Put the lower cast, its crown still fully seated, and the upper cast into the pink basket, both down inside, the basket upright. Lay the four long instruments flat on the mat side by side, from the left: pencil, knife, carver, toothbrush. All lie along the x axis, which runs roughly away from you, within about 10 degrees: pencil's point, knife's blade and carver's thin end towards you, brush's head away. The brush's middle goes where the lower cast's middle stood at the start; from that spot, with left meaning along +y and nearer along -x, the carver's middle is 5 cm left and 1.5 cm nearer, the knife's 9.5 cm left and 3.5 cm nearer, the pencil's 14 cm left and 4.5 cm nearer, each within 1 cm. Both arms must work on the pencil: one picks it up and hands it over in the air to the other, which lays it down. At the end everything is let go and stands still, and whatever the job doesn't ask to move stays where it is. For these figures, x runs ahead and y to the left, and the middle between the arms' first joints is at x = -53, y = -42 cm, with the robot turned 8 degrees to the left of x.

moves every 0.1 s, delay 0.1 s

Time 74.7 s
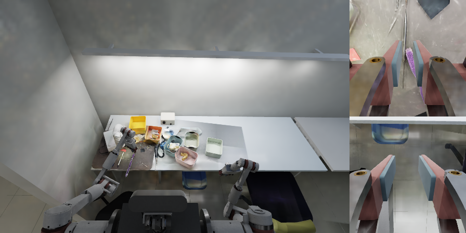C546 R594779380498597524600501503029e592776320 L426800437505599511588500453014e396753351

L501500503
L501500502
L501500502500501499500
L500500503
L500500503500501500500
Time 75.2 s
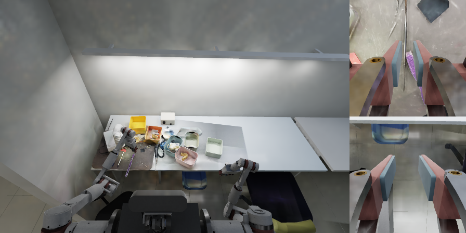C546 R594779380498597524600501503029e592776320 L427800438506599511587500451014e396753352

L501500502
L501500502500502500500
L500500502
L500500503
L501500503
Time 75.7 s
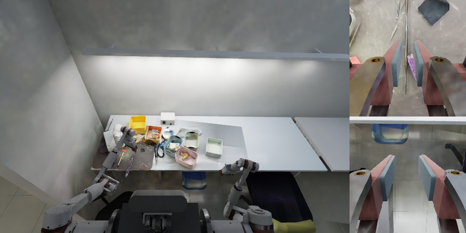C546 R594779380498597524600501503029e592776320 L427800439507599511586500450014e396752353

hold
hold
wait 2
L500506500500501499500
L500512499
L500513499
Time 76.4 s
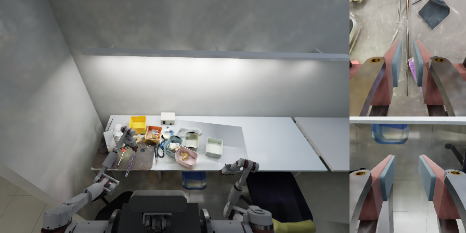C546 R594779380498597524600501503029e592776320 L427801440507599512586500449014e396751353

L500512499
L500511499
L500507499
L500506500
L500508500
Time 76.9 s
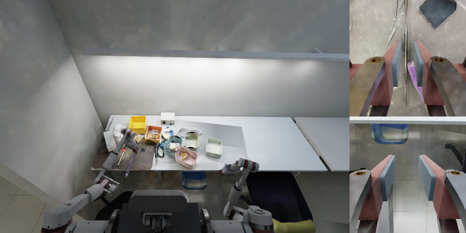C546 R594779380498597524600501503029e592776320 L427806440508599512586499449014e396753351

L500507499
L500503499500501500486
L500502500500501500486
L499501500500500501493
L496502499
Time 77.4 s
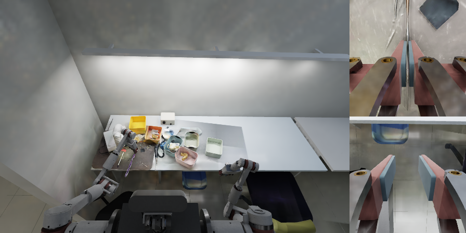C546 R594779380498597524600501503029e592776320 L428807440508599512585500448002e396753351

L498499499
hold
L499495501
L498489501
L497487502
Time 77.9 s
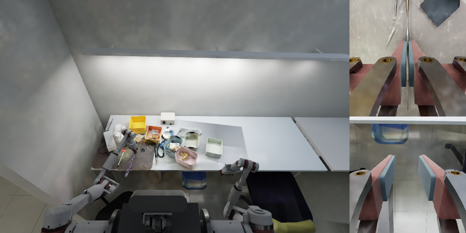C546 R594779380498597524600501503029e592776320 L427807440507599512585500448002e396753351

L498487502
L499486501
L500490501
L500495501
hold
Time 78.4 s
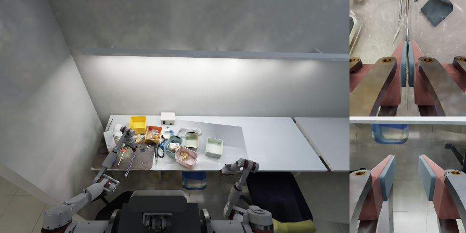C546 R594779380498597524600501503029e592776320 L426801440507599512585500448002e396752353

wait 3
L497500495501497501498
L493500490501494503498
L493501487501494504498
L494500489502495504498
L494501489502494504498
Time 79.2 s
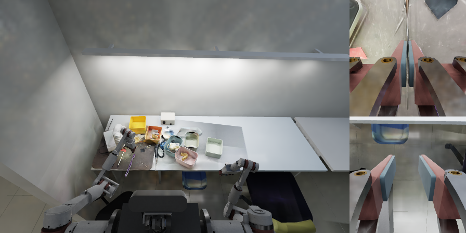C546 R594779380498597524600501503029e592776320 L424800437502599514589505454002e396754350

L493501490501494504498
L494501490501495503498
L494501492501495503498
L495501492501495503498
L495500494501495503498
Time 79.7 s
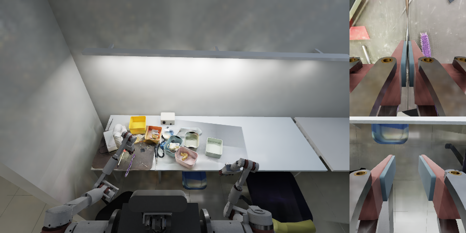C546 R594779380498597524600501503029e592776320 L420800432494598516593512464002e396758346

L495501495501495503498
L495501495501496503498
L496501495501496502498
L496501496501496502498
L497501497501497502498
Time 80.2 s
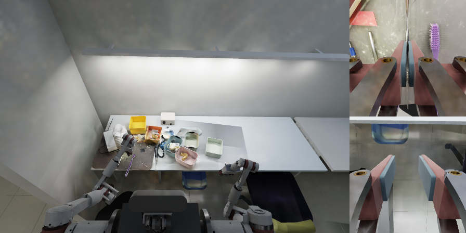C546 R594779380498597524600501503029e592776320 L417800429487598517595518473002e396760344

L497501497501497502498
L498500498
L499500498500498501498
L498500498
L498501498500498501498
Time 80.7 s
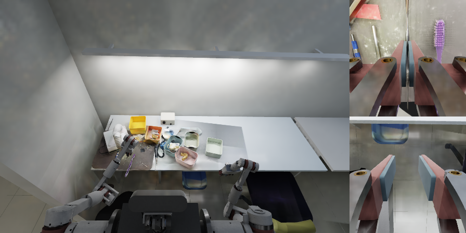C546 R594779380498597524600501503029e592776320 L416800428483597518595520477002e396761343

L498501498500498502498
L498500498501498502498
L498500498
L498501498500498501498
L498500499
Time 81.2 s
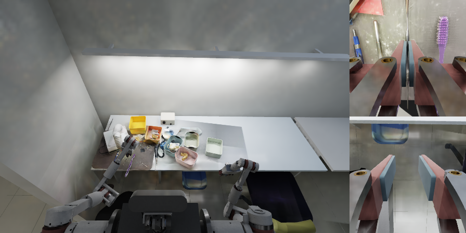C546 R594779380498597524600501503029e592776320 L414801427480596518595523480002e397762343

L498500499500498501498
L498500498
L498500498501498501498
L499500498
L499501498500499501498
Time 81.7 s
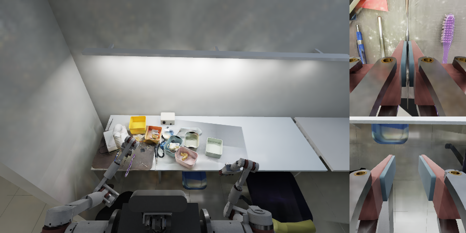C546 R594779380498597524600501503029e592776320 L413801426478596518596525484002e397762342

L498501499500498501498
hold
hold
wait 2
L499505503501500502498
L499510506501500504498
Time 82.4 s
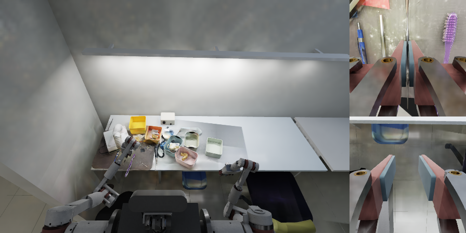C546 R594779380498597524600501503029e592776320 L413801426476596518595526486002e397762342

L499509505500500503498
L499508503
L499510503
L500506501500500500514
L499501500500500500512
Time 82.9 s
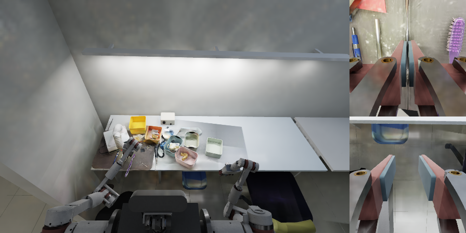C546 R594779380498597524600501503029e592776320 L412806428473595518595529486003e397762342

L500500500500500500509
hold
hold
hold
L501495497
L501490494500500499500
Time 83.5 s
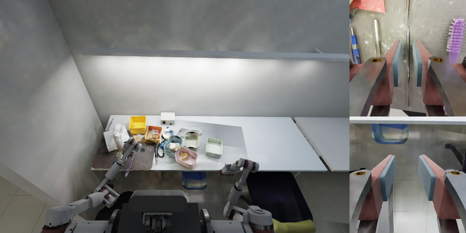C546 R594779380498597524600501503029e592776320 L412806428473595518595529486013e397763342

L502488493499500498500
L502489493
L504491492500501497510
L506492490499501495510
L506493489498501495507
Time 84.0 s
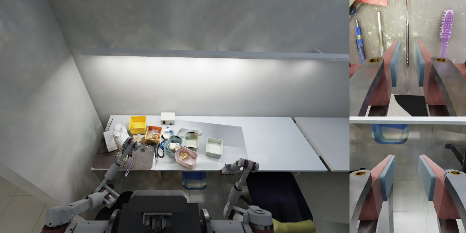C546 R594779380498597524600501503029e592776320 L414800424477596517596525486019e398763341

L505493489499501496500
L505493489499501495500
L505495491499501496500
L504497493499500496505
L505498493499500496505
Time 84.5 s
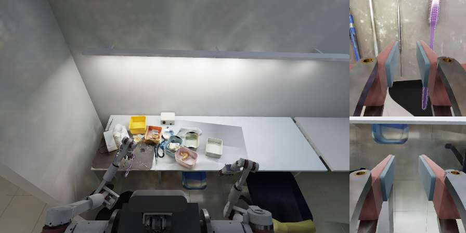C546 R594779380498597524600501503029e592776320 L417797419486598515597517484023e398764340

L504498493499501496500
L504499494499501497500
L503500495499500497500
L503500496499500497500
L503499496499501497500
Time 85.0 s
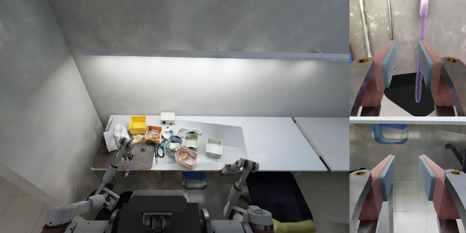C546 R594779380498597524600501503029e592776320 L419796416492599514598510483026e399766338

L503499496
L502499496499500498500
L502500497
L502500498500500498500
L501500497
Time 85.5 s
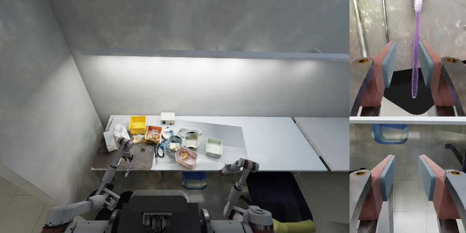C546 R594779380498597524600501503029e592776320 L420796414496599512598506482026e399766337

L501500497499501499500
L502500498e496499501
L501499498500500499500
L501499498500500498500
L501500498
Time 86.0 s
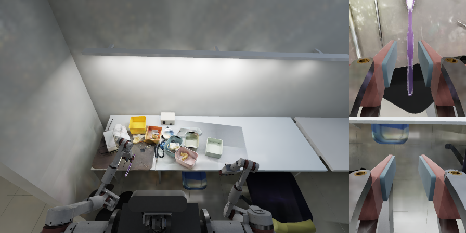C546 R594779380498597524600501503029e592776320 L422796412499599512598503480026e399766337

L501500498
L501500498499500499500
L502500498
L501499498500500499500
L501499498500501498500
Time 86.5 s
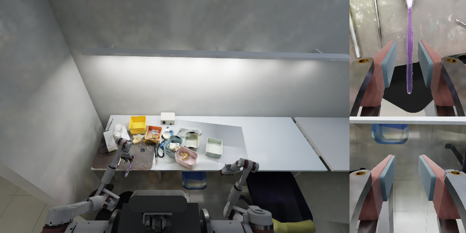C546 R594779380498597524600501503029e592776320 L422795412501599511598502481026e399767336

hold
hold
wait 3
L500506499
L500512499
L500515498
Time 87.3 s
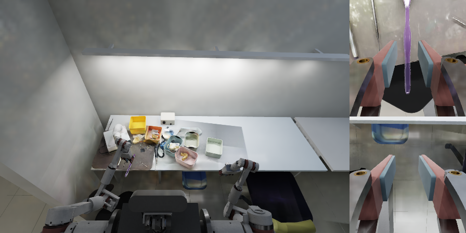C546 R594779380498597524600501503029e592776320 L422797411503599511598499481026e399767335

L500515498500501500500
L500515498
L499514499
L499509499
L500508499
